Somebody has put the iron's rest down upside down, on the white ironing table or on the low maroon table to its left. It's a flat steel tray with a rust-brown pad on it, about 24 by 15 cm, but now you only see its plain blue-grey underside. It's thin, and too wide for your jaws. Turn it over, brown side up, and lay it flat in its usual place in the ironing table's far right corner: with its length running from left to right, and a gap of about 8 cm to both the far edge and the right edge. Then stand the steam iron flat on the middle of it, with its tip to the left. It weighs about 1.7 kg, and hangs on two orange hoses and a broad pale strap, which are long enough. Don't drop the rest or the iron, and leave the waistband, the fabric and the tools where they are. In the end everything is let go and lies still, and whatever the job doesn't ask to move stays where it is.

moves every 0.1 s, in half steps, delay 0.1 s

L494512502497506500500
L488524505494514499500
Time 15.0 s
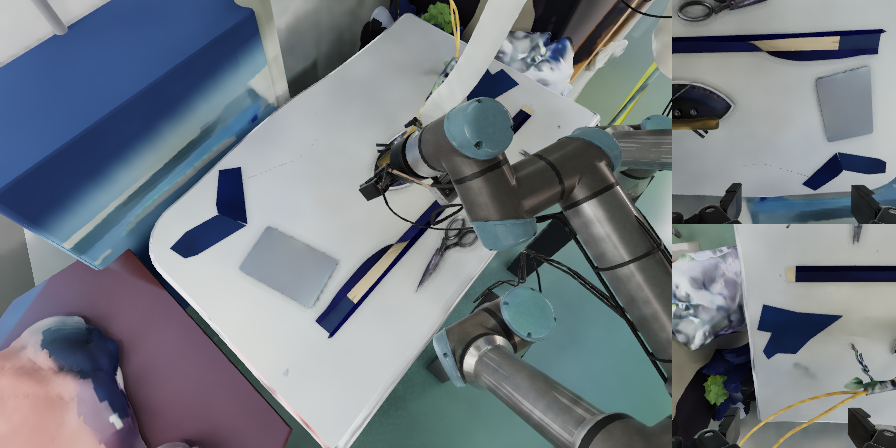C564 R643676491467588534431501428087 L514674358465587534429499429088

L470556511486532499500
L456586516479550497500
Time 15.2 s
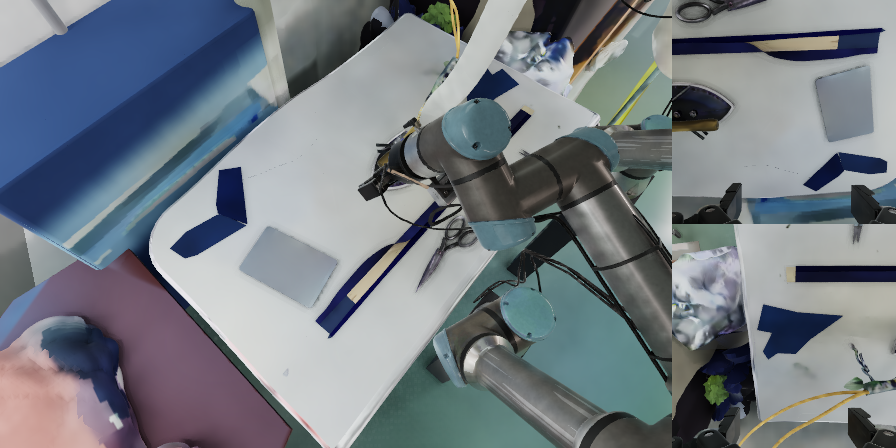C564 R643676491467588534431501428087 L513675358466587534428498431088

L441614520472566494500
L431632523467576494500
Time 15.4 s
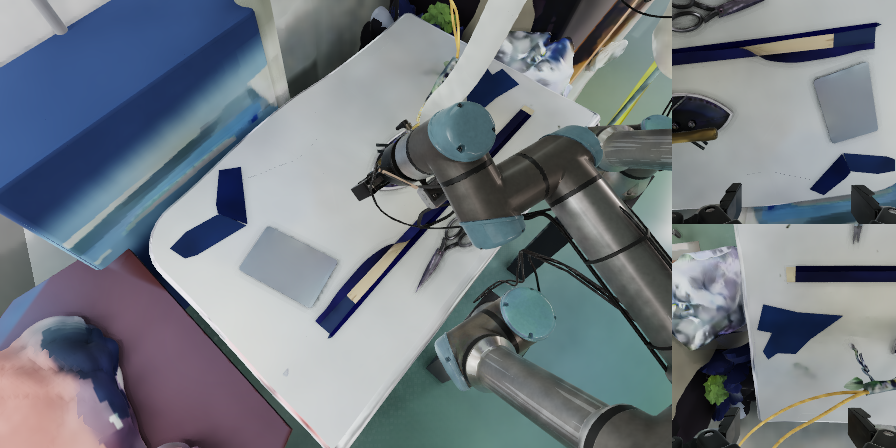C564 R643676491467588534431501428087 L511679359469589533422496438088

L424644524464584494500
L421650523464586494500
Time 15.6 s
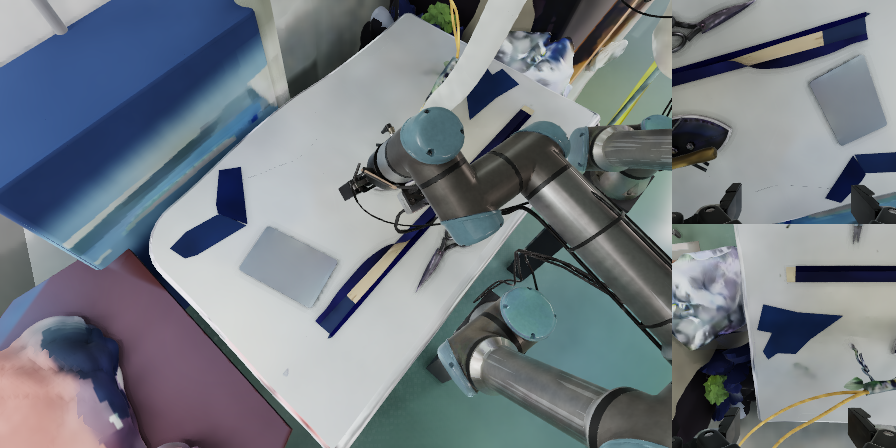C564 R643676491467588534431501428087 L507687361475592531413493451088

L419654525464588494500
L419654525464590494500
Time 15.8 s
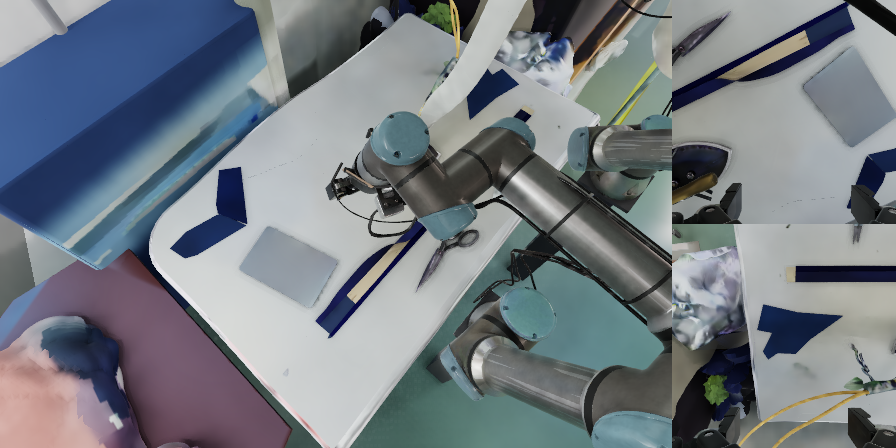C564 R643676491467588534431501428087 L501698362483595526404491473088

L418652526462590492500
L418654526462590492500
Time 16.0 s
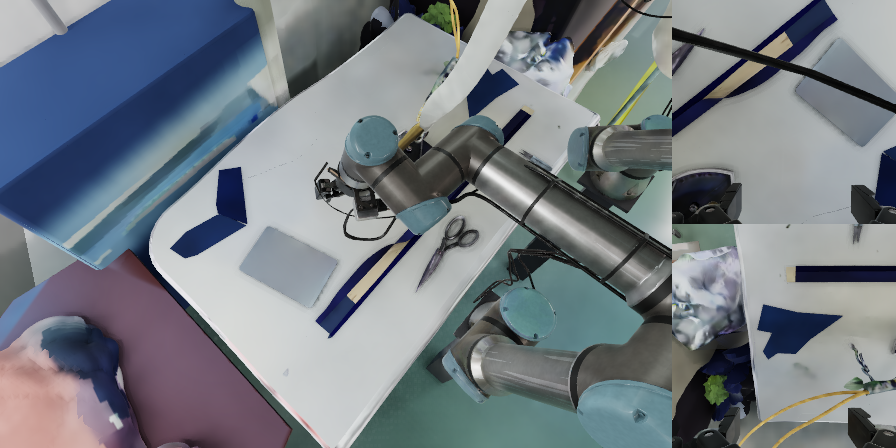C564 R643676491467588534431501428087 L498705363488597523401490487088

L418654526462588492500
L417656524464588494500
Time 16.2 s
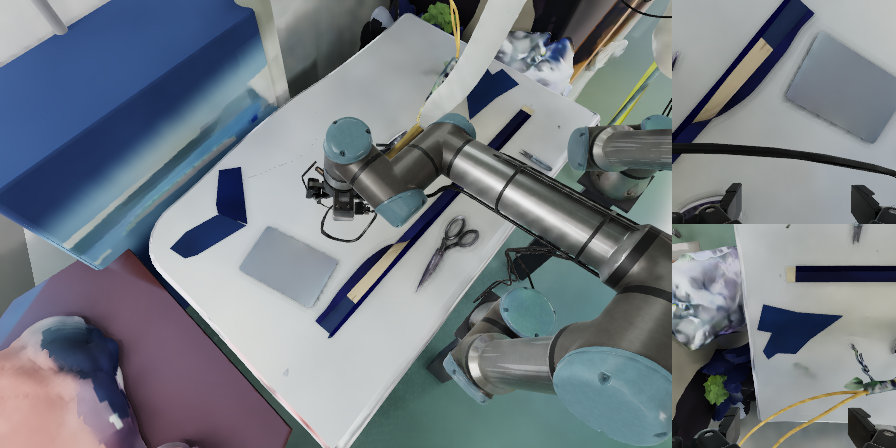C564 R643676491467588534431501428087 L493715365493598517401492507088

L417662524469576494500
L417668524473564496500
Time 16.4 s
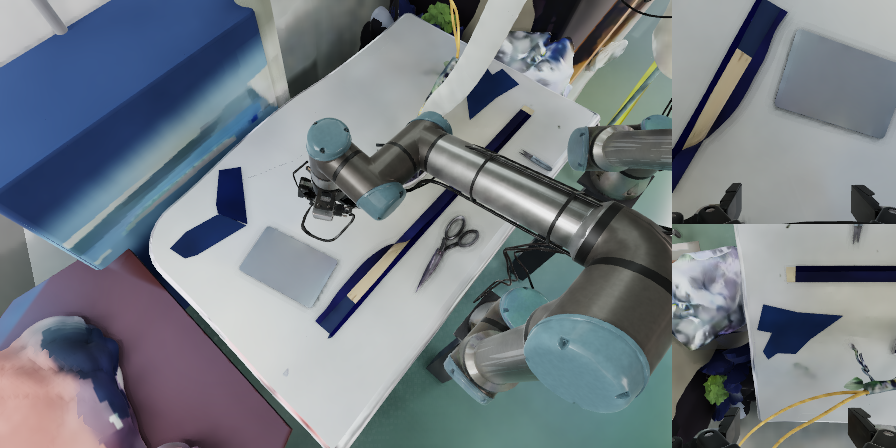C564 R643676491467588534431501428087 L488724367497599510403495525088

L419678525482546497500
L422686525487530497500
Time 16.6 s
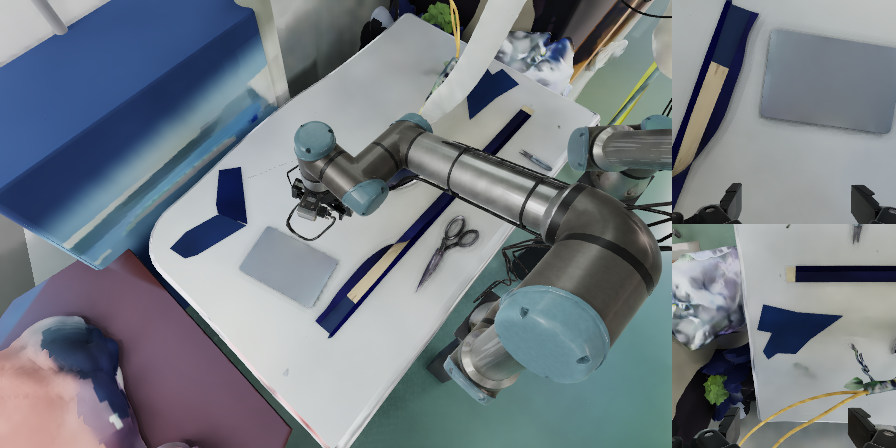C564 R643676491467588534431501428087 L482737369499600503409498542088

L437682521493516498500
L450674515497508500500
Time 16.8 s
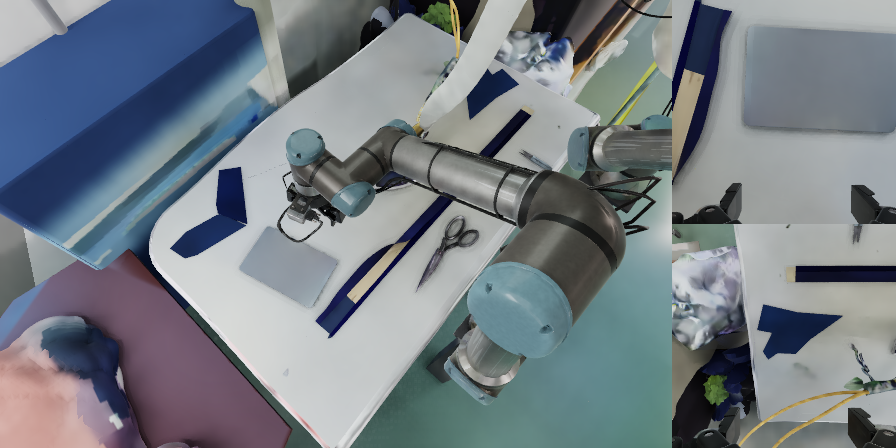C564 R643676491467588534431501428087 L478745370500600501411499546088

L469646507
L483616504
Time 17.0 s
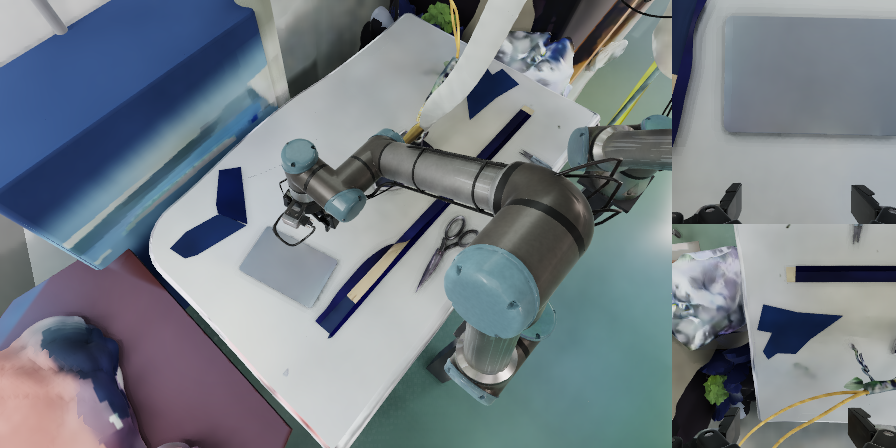C564 R643676491467588534431501428087 L475755371500600501412500548088

L493578501
L497548500
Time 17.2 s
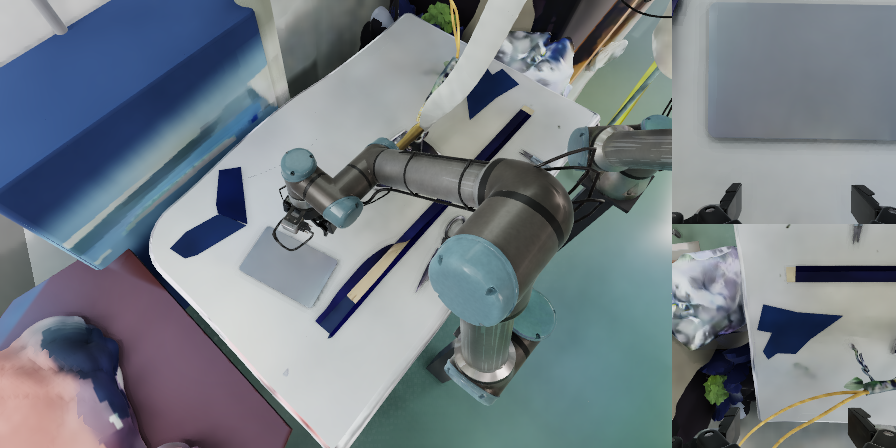C564 R643676491467588534431501428087 L473763371500600501412500548088

L499526498
L499514498
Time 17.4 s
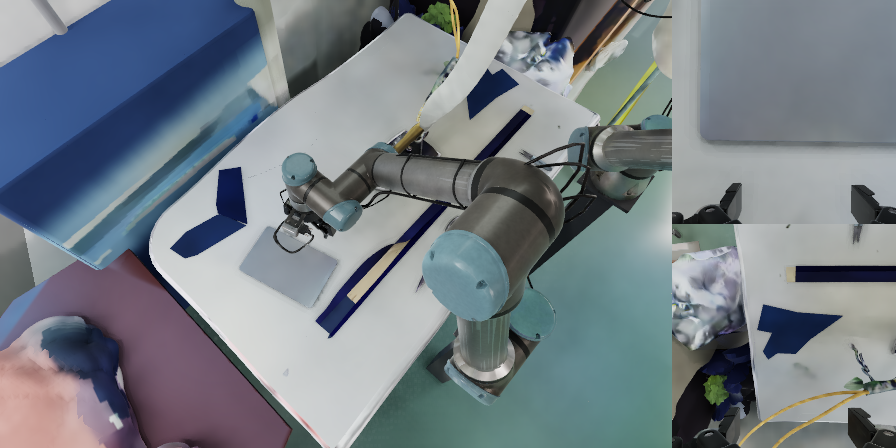C564 R643676491467588534431501428087 L473766371500600501412500548088

L499508498
L499504498
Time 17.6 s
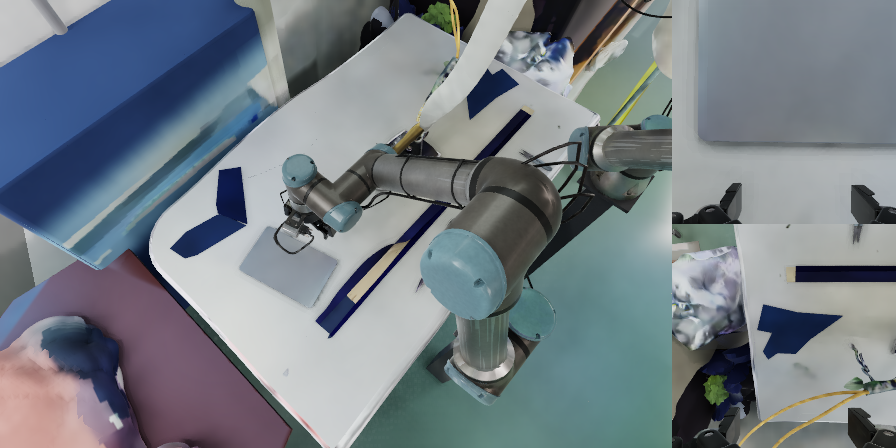C564 R643676491467588534431501428087 L473767371500600501412500548088

hold
hold
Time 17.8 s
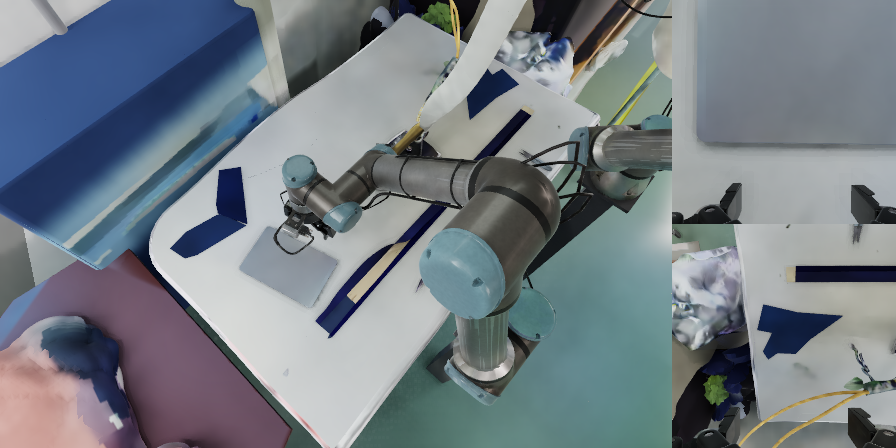C564 R643676491467588534431501428087 L473768371500600501412500548088

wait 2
L500506500
L500514500
L498536501
L496556501
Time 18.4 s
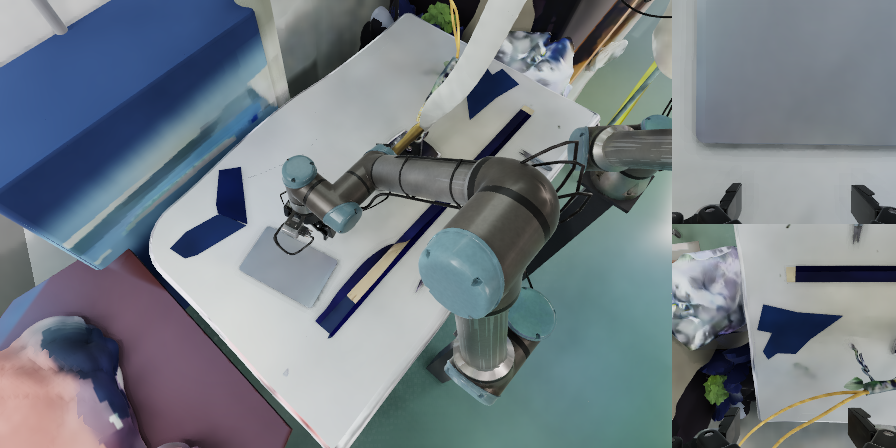C564 R643676491467588534431501428087 L473768371500600500412500548088

L494568502
L493574501
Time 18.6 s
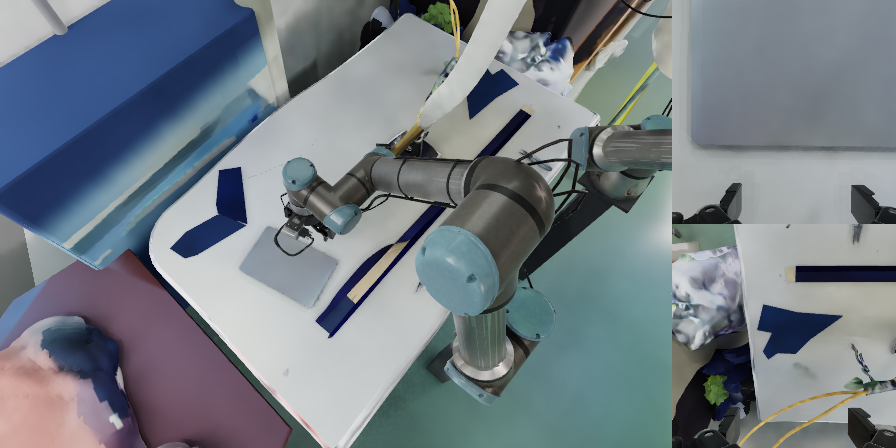C564 R643676491467588534431501428087 L473771371500600500412500548088

L492560496
L491548492
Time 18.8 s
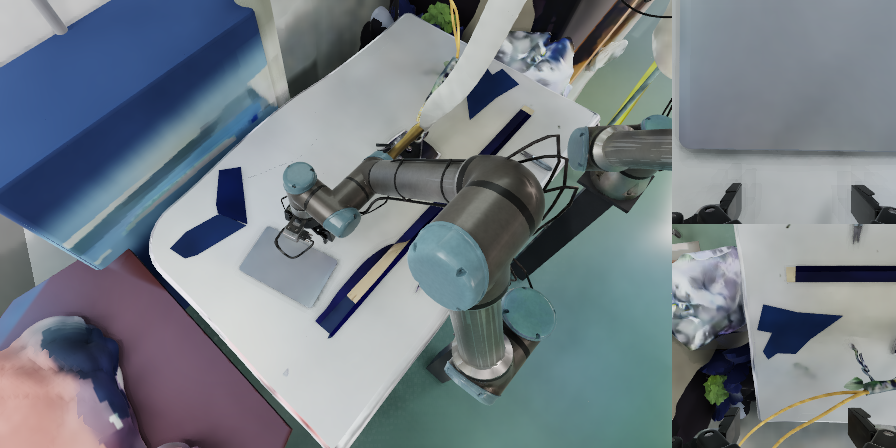C564 R643676491467588534431501428087 L472776371500600500412500548088

L488530482
L484518474
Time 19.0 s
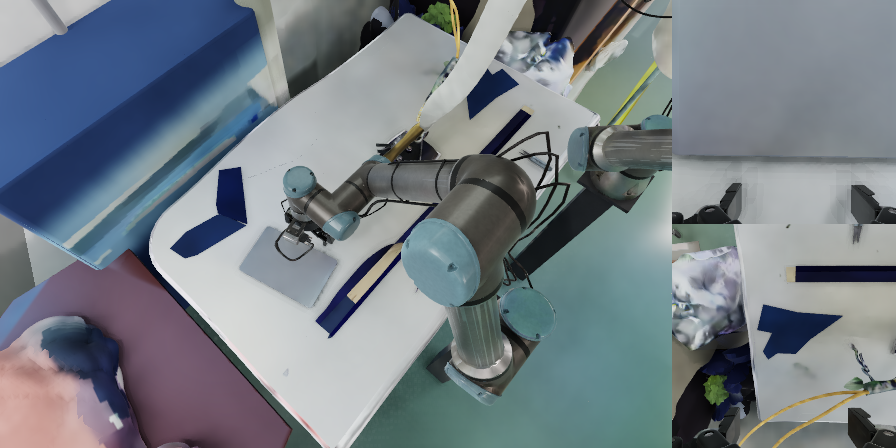C564 R643676491467588534431501428087 L472779371500600500412500548088

L481510464
L479504458
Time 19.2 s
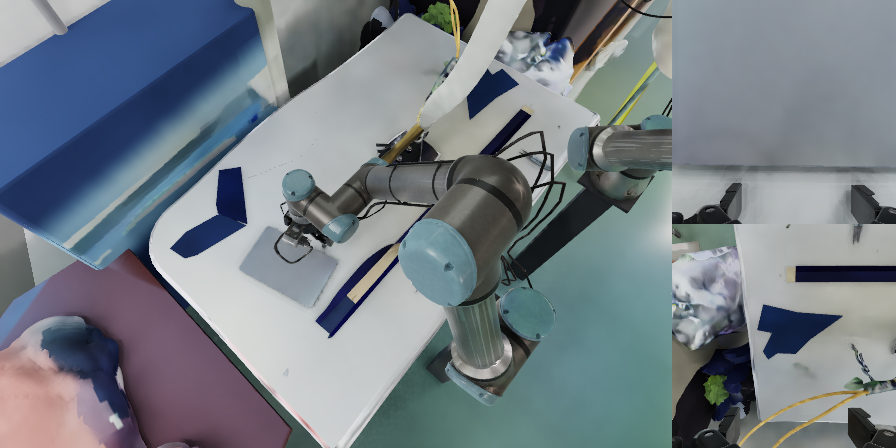C564 R643676491467588534431501428087 L471780369500600500412500548088

L477502444500510500500
L477502431500520500500
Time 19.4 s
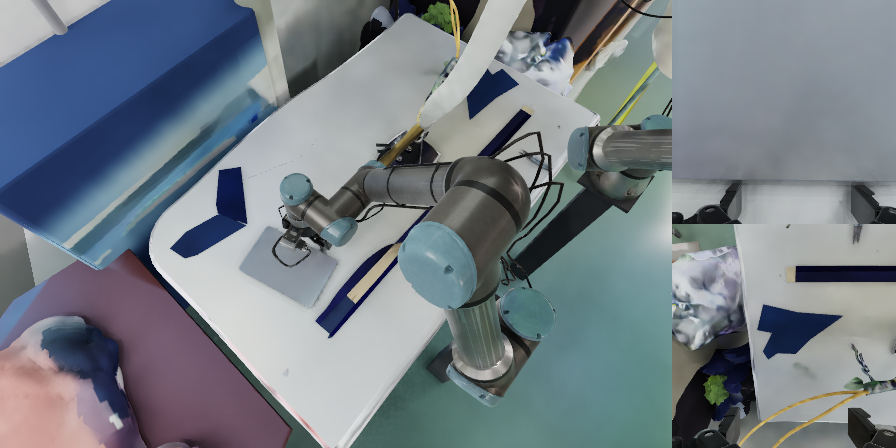C564 R643676491467588534431501428087 L469780366500600500412500548088

L473500411500536500500
L469500396500548500500
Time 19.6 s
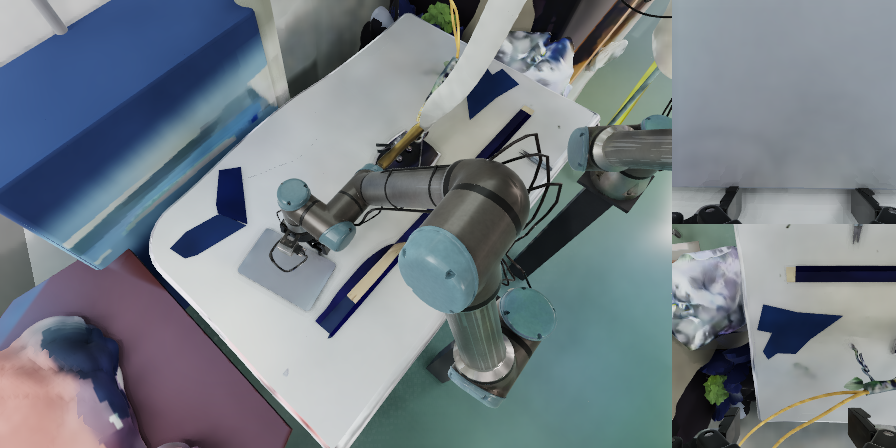C564 R643676491467588534431501428087 L468781363500600500414500551088

L463498388500556500500
L458498382500560500500
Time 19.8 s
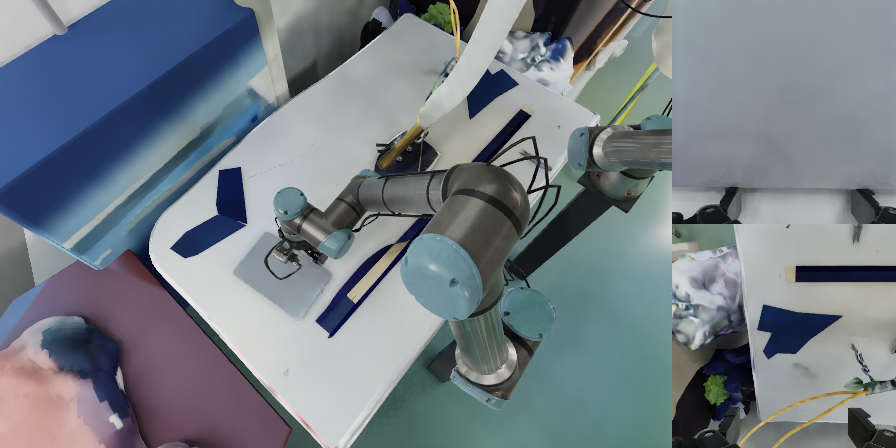C564 R643676491467588534431501428087 L466781357500600500419500559088

L452498382500562500500
L448498380500564500500
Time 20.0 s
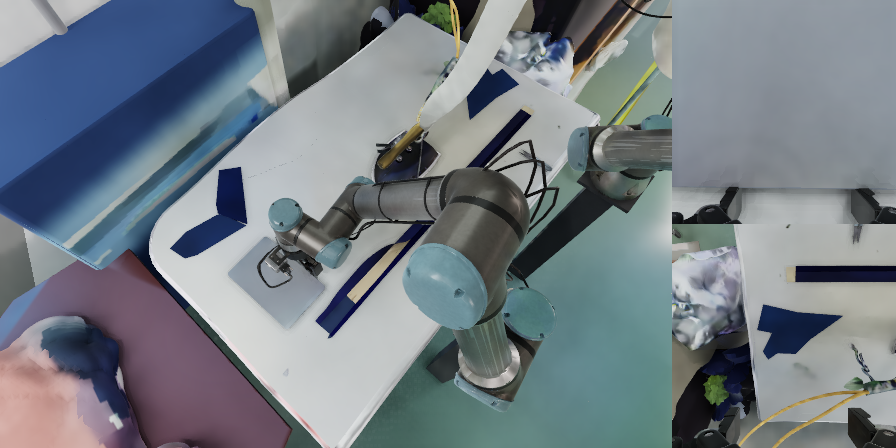C564 R643676491467588534431501428087 L464781350500600500427500569088

L441498383500564500500
L433498384500564500500
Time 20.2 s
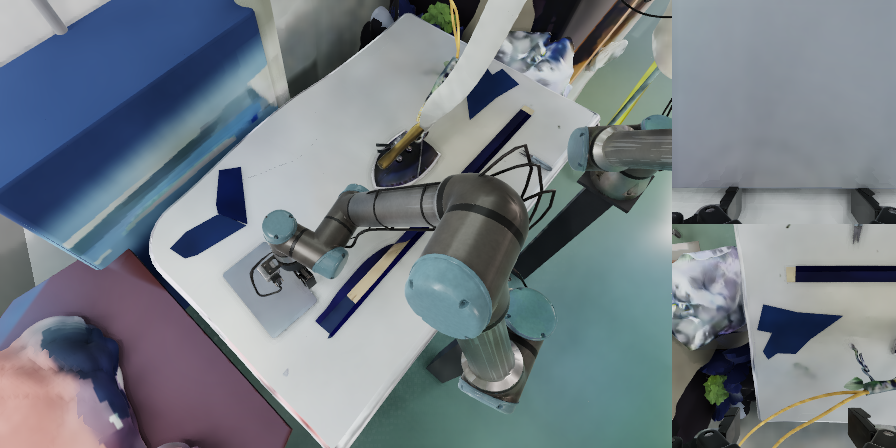C564 R643676491467588534431501428087 L461781343500600500437500578088

R484506493500492497500 L427498389500564500500
R469514484501486494500 L421498391500562500500
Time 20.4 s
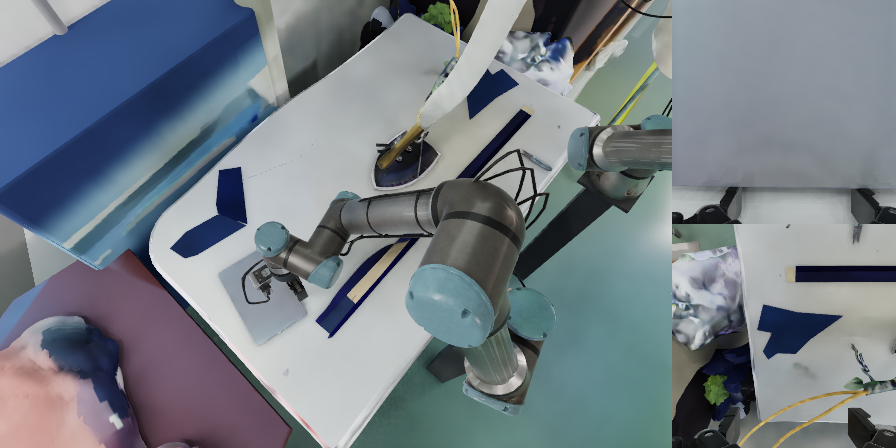C564 R643676490467588534431501428087 L457781336501600500448500586088

R427532464500464487500 L417498395500562500500
R390548445499448480500 L412498399501562502500
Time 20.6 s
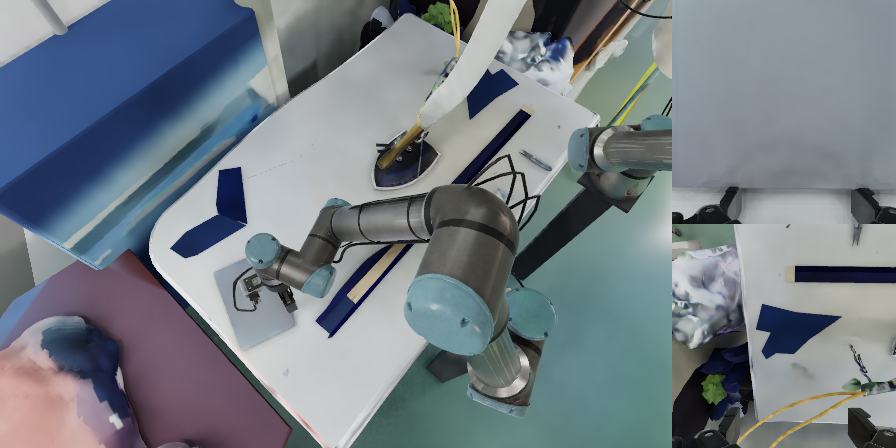C564 R641676490467588533432502426087 L453781329501600500460500592088

R356564429500430474500 L410498406501560502500
R332572415500420472500 L408500413501558502500
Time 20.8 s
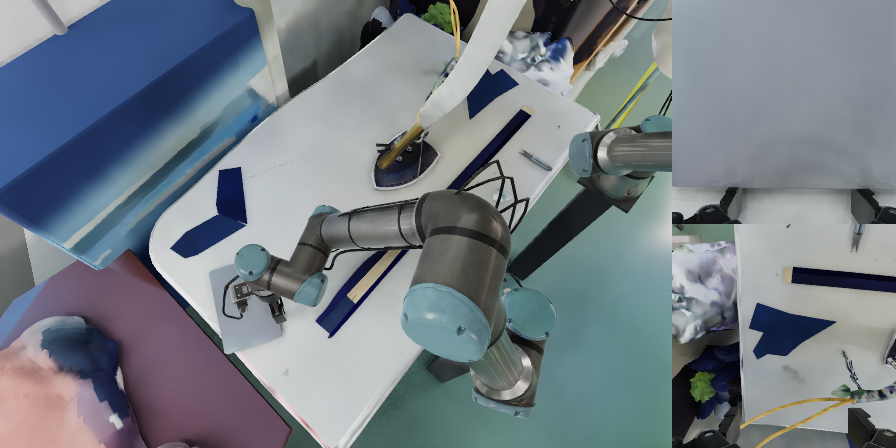C564 R633680486467590528443505418087 L446781322500600500475500597088

R320580407500412469500 L418500428500550500500
R312582403500410469500 L428500440500542500500
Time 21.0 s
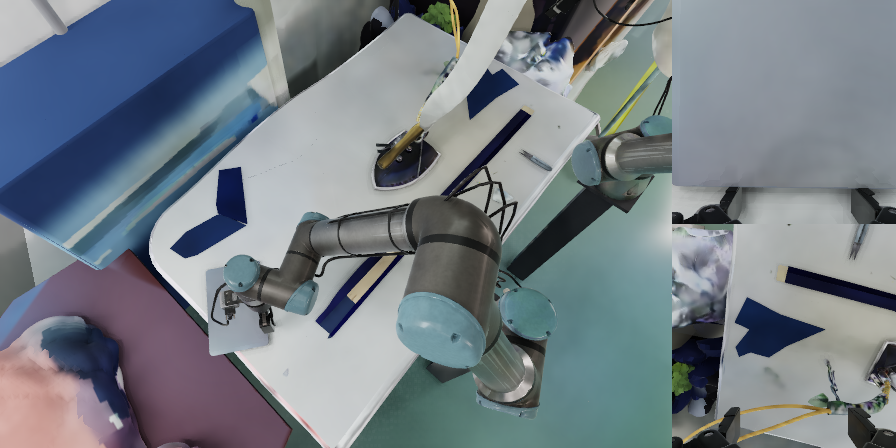C564 R626683482468592524454507411087 L442781318500600500484500599088

R309580403500408469500 L443500456500532500500
R308582401499406467500 L455498467500526500500
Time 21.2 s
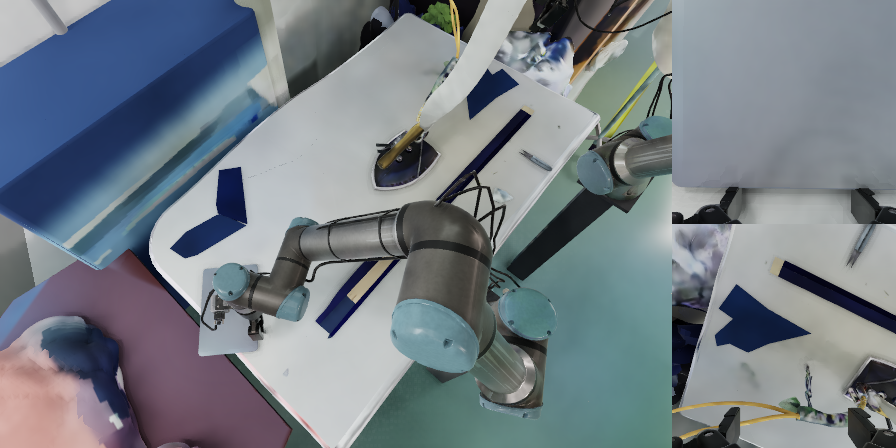C564 R614688477470594518472509404087 L438781314500600500494500600088

R307582400501406466500 L469500478500516500500
R307582400501406466500 L480500488500510500500
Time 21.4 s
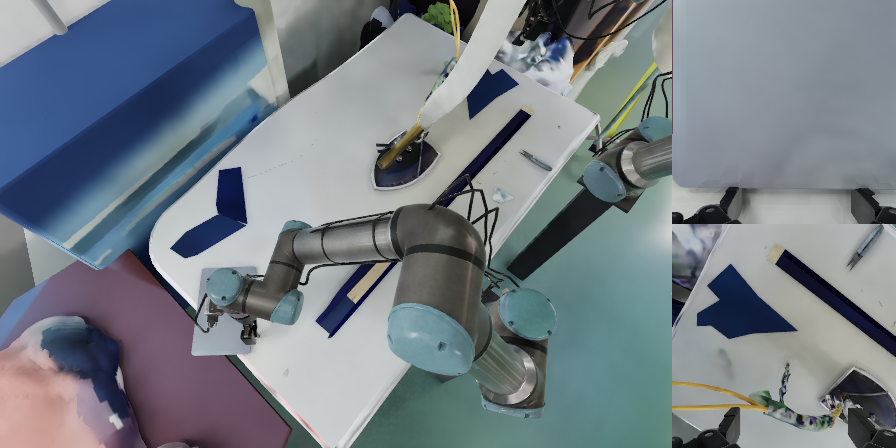C564 R600694469475596511497510401087 L434781311500600500500500600088

R307584400501406466500 L491480495
R307584400501406466500 L497462497
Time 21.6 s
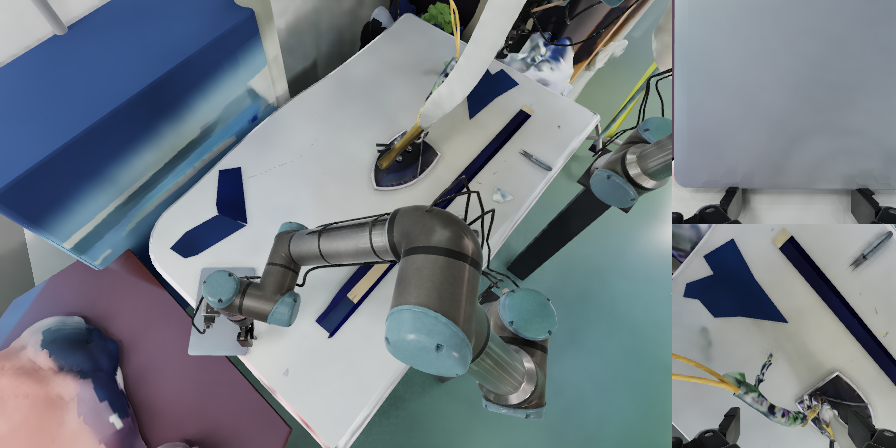C564 R591698465479597507512510401087 L434781311501600500502500600088

R310586400500408469500 L492434491508502501500
R312588400500410469500 L485410484517500502500
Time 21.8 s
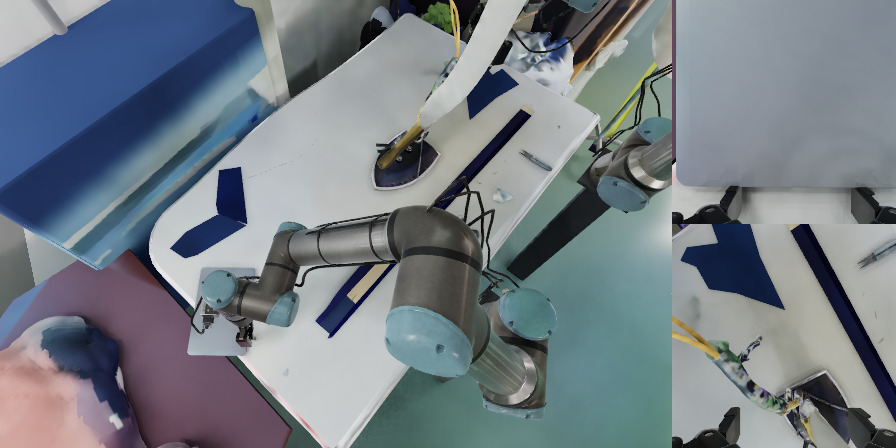C564 R580703459485599504532509406087 L433779310501600500502500600088

R327594406500420472500 L454414460547500500500
R344602411500430474500 L427426436572500500500
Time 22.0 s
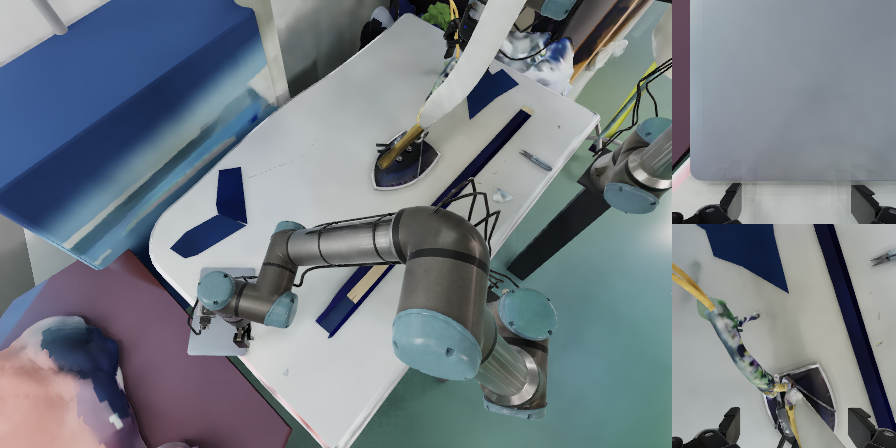C564 R568708454491600501550506413087 L433775309501600503503497600088

R370614418500450482500 L402440415594500498500
R394622424500466487500 L386452399608500499500
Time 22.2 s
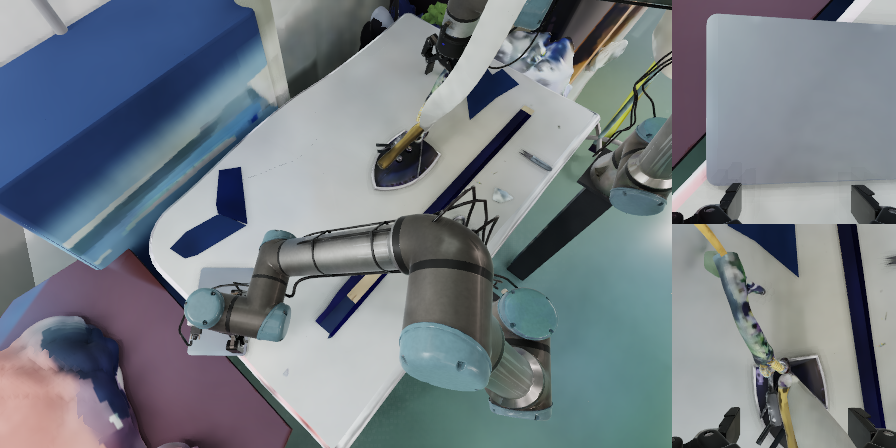C564 R559713448496600500563503422087 L429770306501599516503484599088

R417622434499480493500 L382466397608500499500
R432618442500488497500 L385476398607498501500
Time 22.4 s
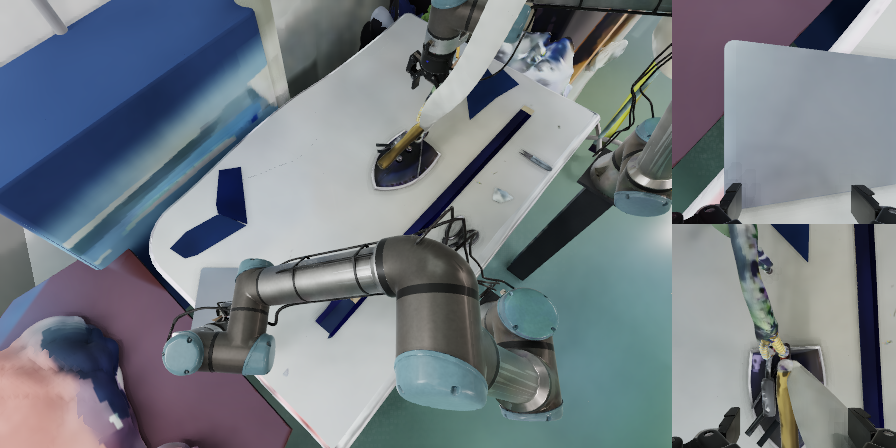C564 R552721443499600500569501428087 L423768301503593537502463593088

R450598455 L413502422578498501500
R465578467 L442524444552498501500
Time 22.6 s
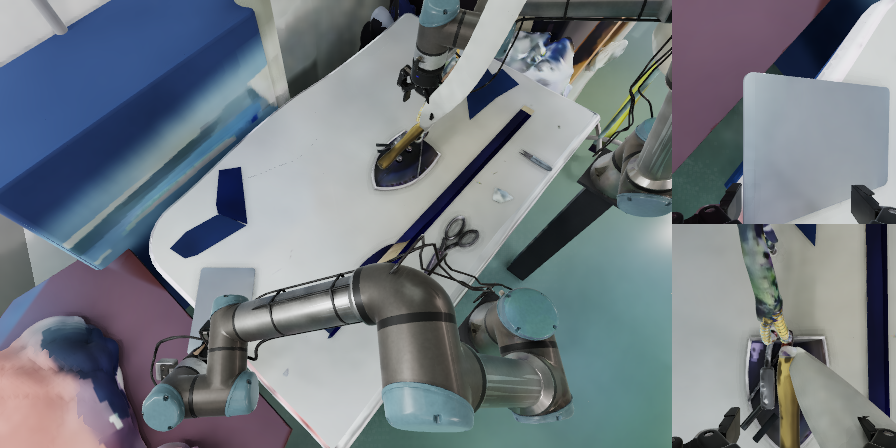C564 R547728440500600500571500430087 L416766295503582557502443582088

R479552478 L466526468530498502500
R487532487 L482522484516498500500
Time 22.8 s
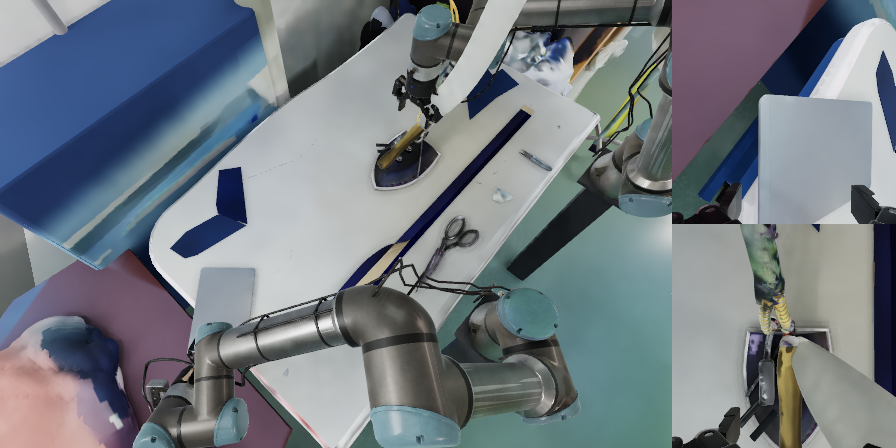C564 R545733438500600500572500430087 L412767291503574567502433574088

R494518492 L492514494508500501500
R496510495 L496506498
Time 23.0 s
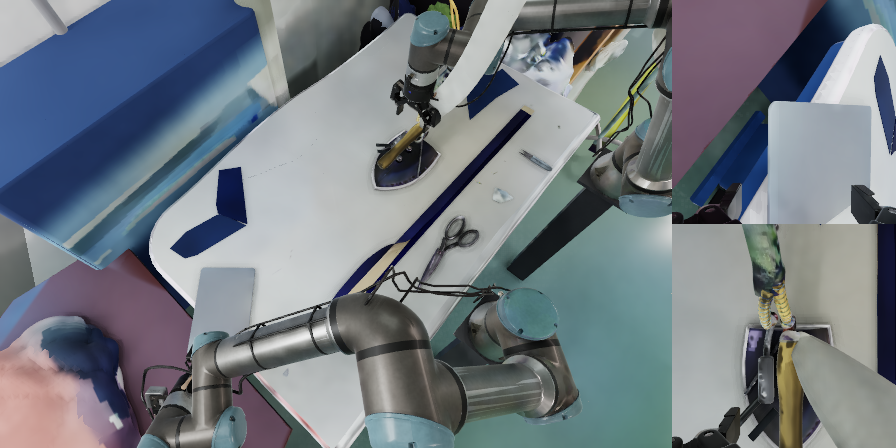C564 R544735437500600500572500430087 L411769290502572570502430572088

R499506498
R499506498
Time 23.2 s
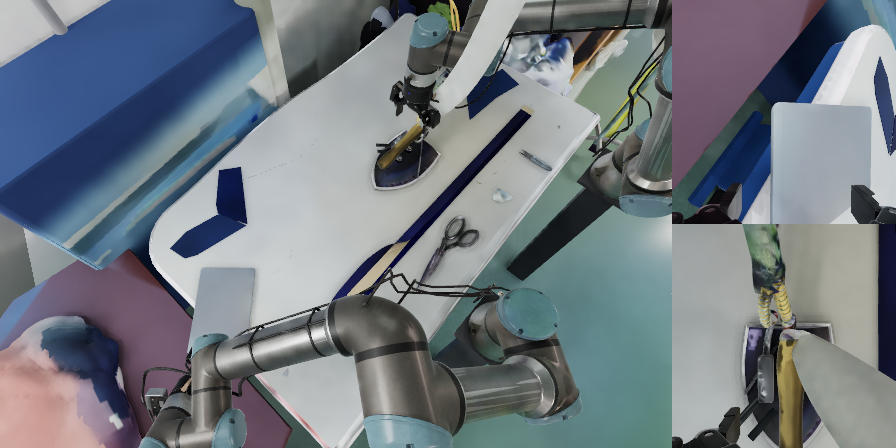C564 R544735436500600500572500430087 L410769290502571570502429571088

R500504500
hold
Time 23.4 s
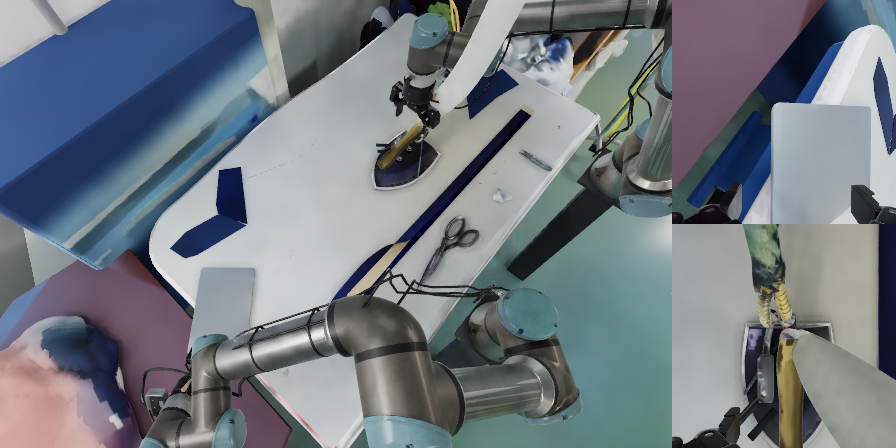C564 R544735436500600500572500430087 L410769290502571571502429571088

hold
hold
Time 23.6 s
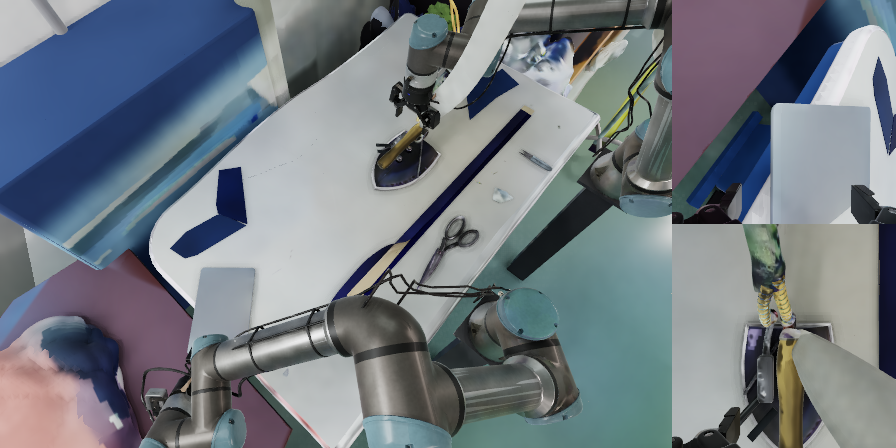C564 R544736436500600500572500430087 L410769290502570571502429570088

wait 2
L499506511
L498512523
L497524544500498500500
L498538564
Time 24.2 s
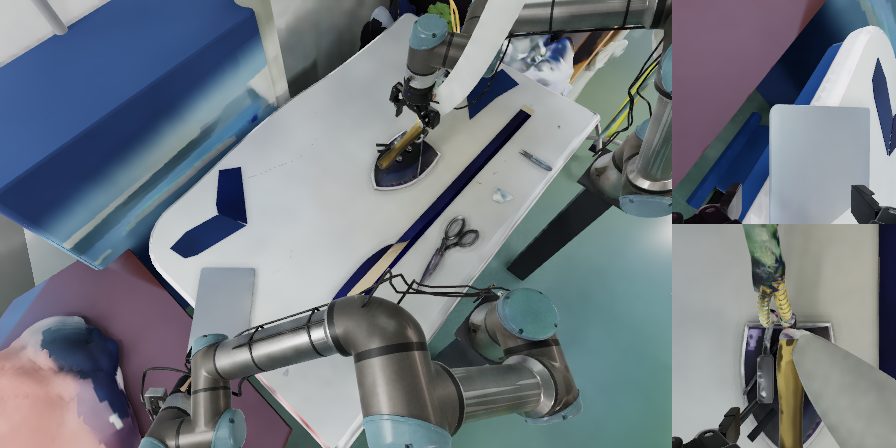C564 R544736436500600500572500430087 L410770290502571571502429570088

L499548571
L500556572
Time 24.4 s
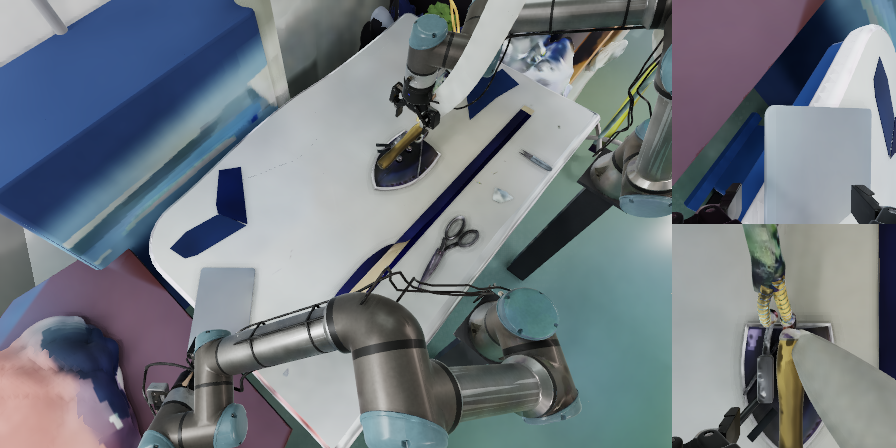C564 R544736436500600500572500430087 L410772294502571571502429571088

L503550560
L502544547
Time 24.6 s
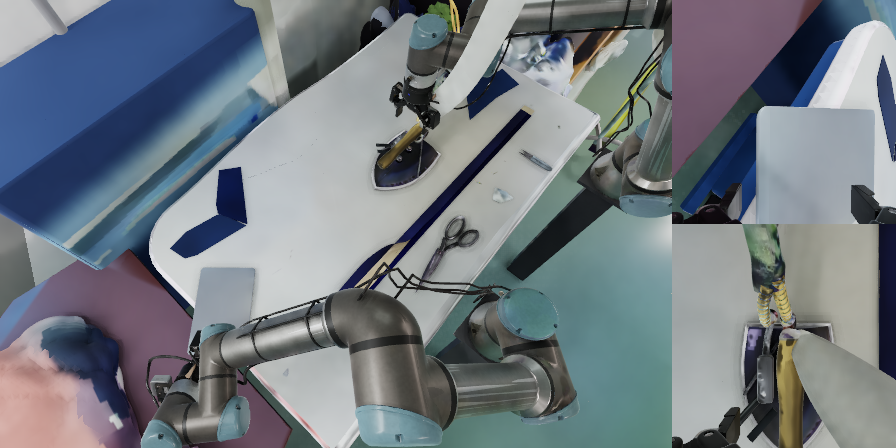C564 R544736436500600500572500430087 L409775298502571571502429570088

L503530532
L502520522
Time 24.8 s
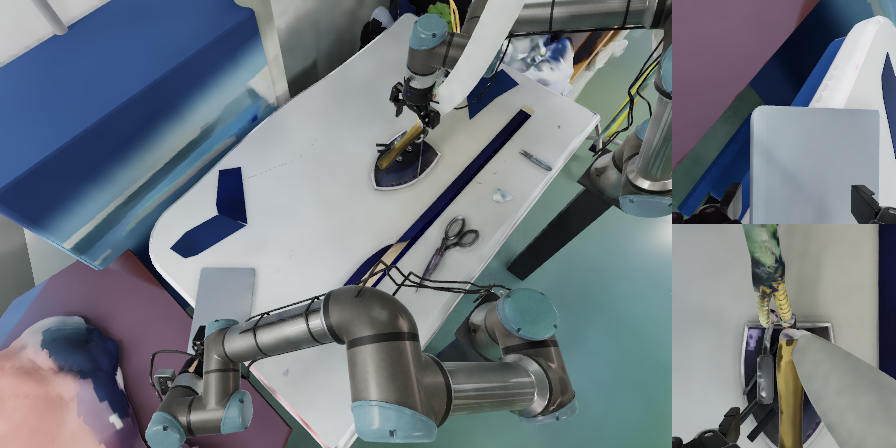C564 R544736436500600500572500430087 L410777301502570571502429570088

L502512512
L501506507
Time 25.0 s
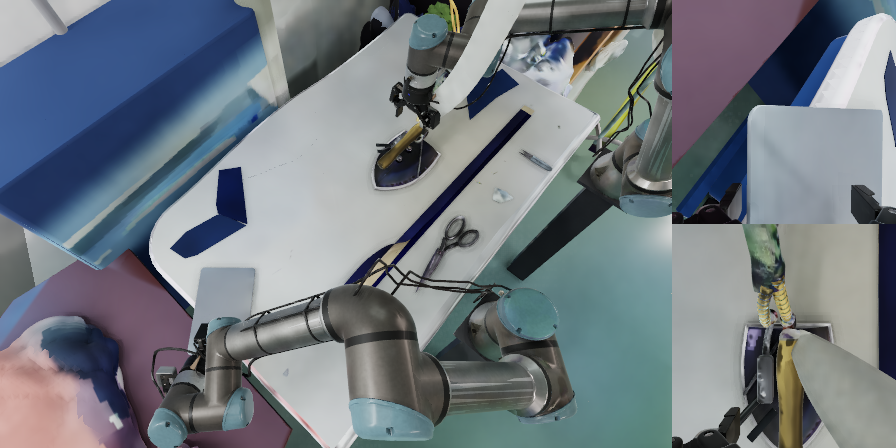C564 R544736436500600500572500430087 L410779303502570571502429570088

L501504504
L503502503
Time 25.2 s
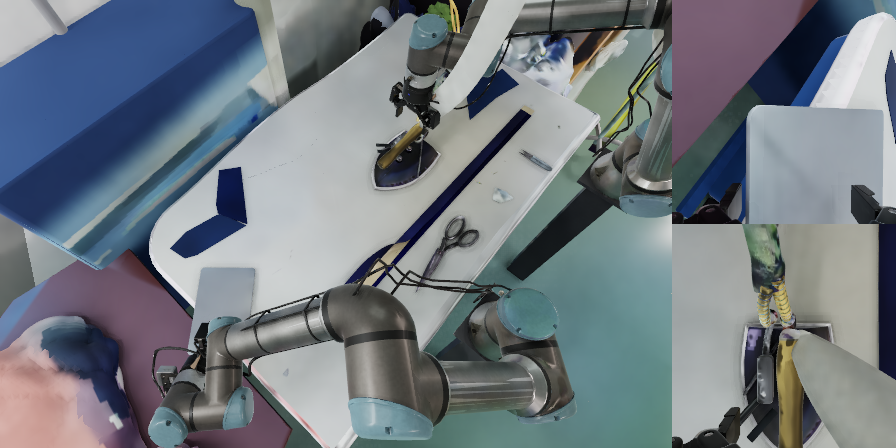C564 R544736436500600500572500430087 L410779303502570571502429570088

L503502503
hold
hold
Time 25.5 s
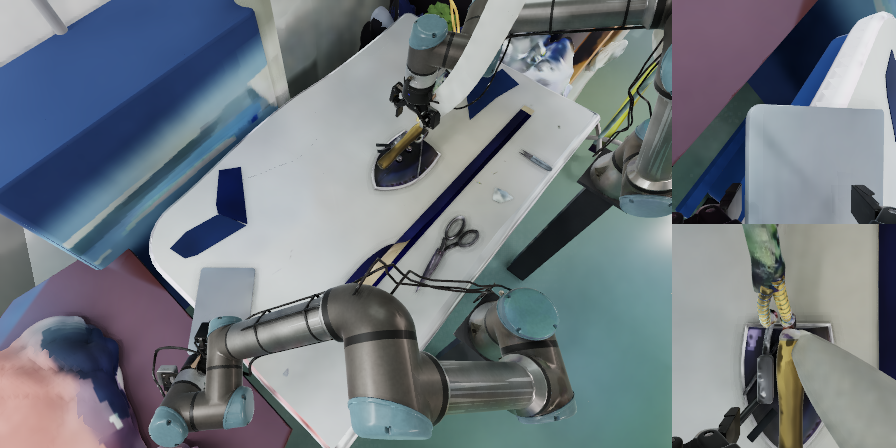C564 R544736436500600500572500430087 L410779303502570571502429570088

hold
hold
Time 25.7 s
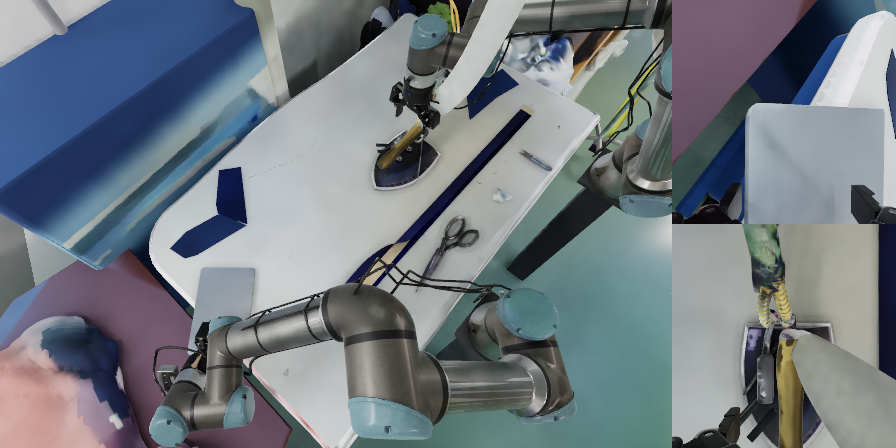C564 R544736436500600500572500430087 L410779303502570571502429570088

hold
L499482498500500500460
L499466498500500500460
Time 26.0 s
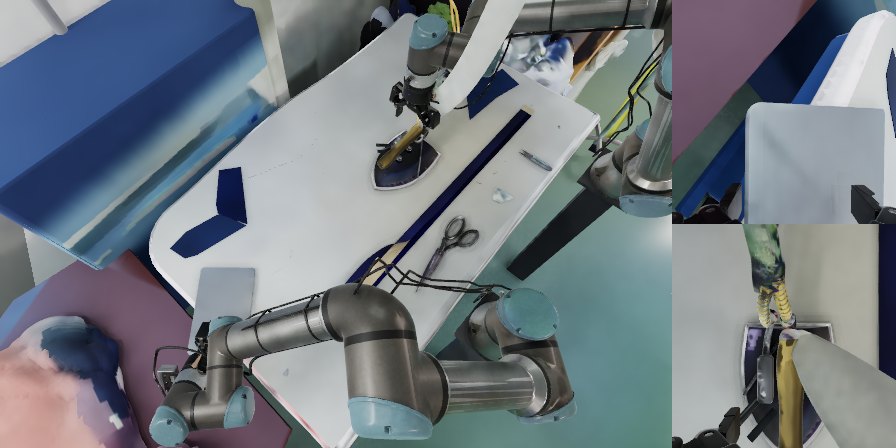C564 R544736436500600500572500430087 L410779303502570571501429570088

R500512500 L499430493500500500460
R499524498 L497398490
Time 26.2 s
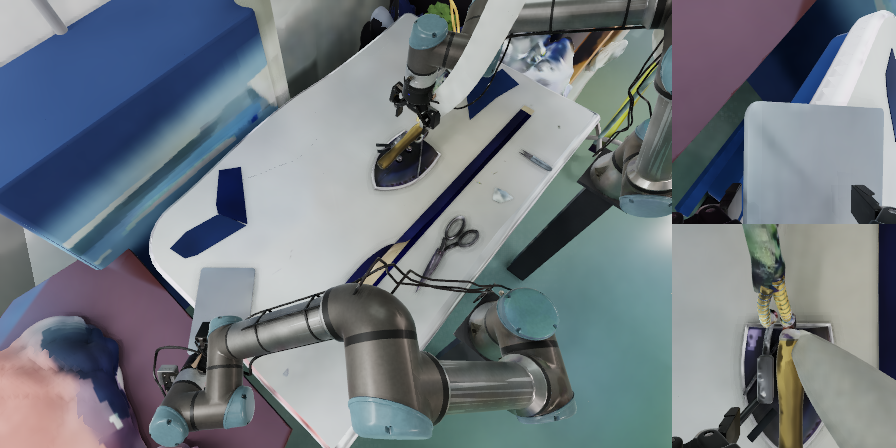C564 R544736436500600500572500430087 L410778303502570571501429570082

R497548500 L497368497498500501460
R497574500 L497348505498500501460
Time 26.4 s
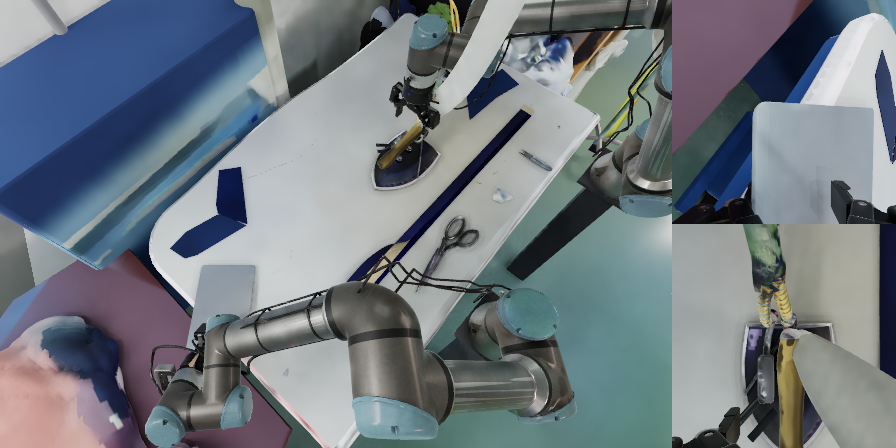C564 R544736436500600500572500430087 L410773303502570571501429570054

R499586498 L499338527498500501460
R499590498 L500334544498500501460
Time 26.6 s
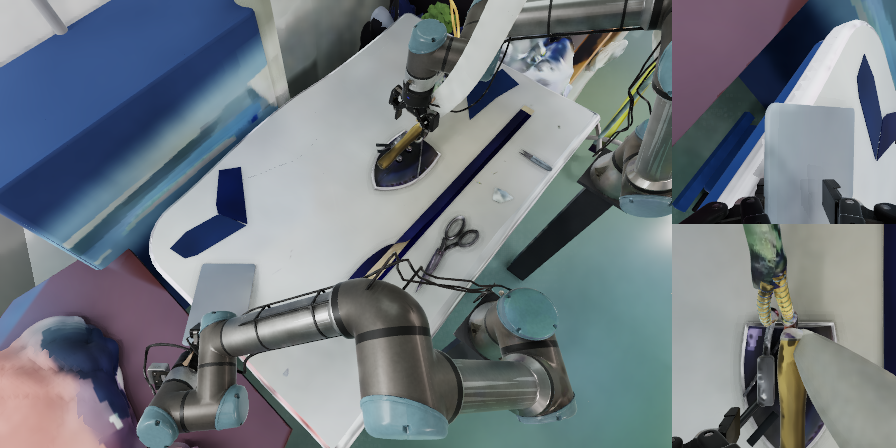C564 R544740437500600500572501430087 L410765303502571571501429571044

R500584497 L501336561500500500460
R500576497 L500338570500500500473
